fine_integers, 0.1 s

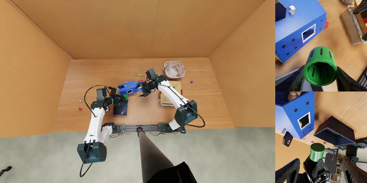R 279 23 178, -13 71 -69, -88 -41 -26, 65. L 243 153 157, 39 -67 -64, -44 -74 51, 43. Camera 19 35 896, 35 -1 -94, -2 -100 0
27932,2284,17769,-21185,12001,6696,6469,24276,15301,15654,23362,-3844,7128,4326

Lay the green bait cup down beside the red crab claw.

28699,3602,18563,-22540,10651,5092,6570,24804,19126,17746,24288,-3694,7623,0
